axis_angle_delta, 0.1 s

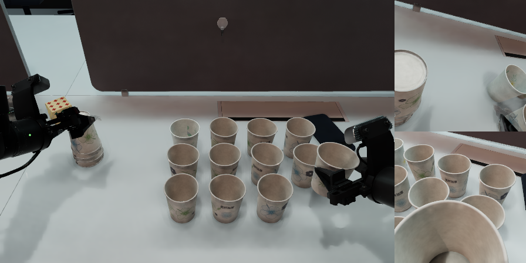R 376 -238 146, 80 41 -43, 44 -90 -3, 66. L 475 256 164, 80 -41 -43, -21 -87 45, 81. Camera -34 11 583, 76 0 -65, 0 -100 0

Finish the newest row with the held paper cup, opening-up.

right position: 0.2 0.2 -4.8; rotation: -0.58 -0.58 0.57 1.8; gripper: 5.6
left position: 1.6 3.1 -1.0; rotation: 0.78 -0.43 -0.46 20.9; gripper: 8.2
